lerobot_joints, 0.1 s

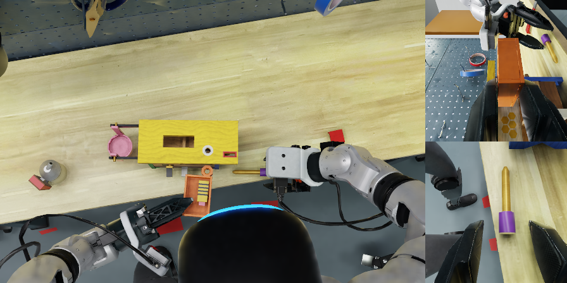R joints -39 -44 67 28 24 -10 34, 208 -80 12, 8 67 -74, 99 -13 -1, 42. L joints -32 53 -80 27 66 -14 69, 164 67 94, 34 -94 0, -1 -1 -100, 18. Camera 103 32 1029, 17 -2 -99, -11 -99 0
{"right_j1.pos": -39.1, "right_j2.pos": -43.6, "right_j3.pos": 67.4, "right_j4.pos": 27.7, "right_j5.pos": 23.5, "right_j6.pos": -9.5, "right_j7.pos": 33.6, "right_grip.pos": 51, "left_j1.pos": -31.8, "left_j2.pos": 53.0, "left_j3.pos": -80.4, "left_j4.pos": 26.7, "left_j5.pos": 65.8, "left_j6.pos": -14.5, "left_j7.pos": 68.9, "left_grip.pos": 22}

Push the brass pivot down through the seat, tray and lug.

{"right_j1.pos": -39.1, "right_j2.pos": -43.5, "right_j3.pos": 67.8, "right_j4.pos": 28.1, "right_j5.pos": 22.8, "right_j6.pos": -9.9, "right_j7.pos": 33.2, "right_grip.pos": 0, "left_j1.pos": -31.8, "left_j2.pos": 53.0, "left_j3.pos": -80.4, "left_j4.pos": 26.7, "left_j5.pos": 65.8, "left_j6.pos": -14.5, "left_j7.pos": 68.9, "left_grip.pos": 0}
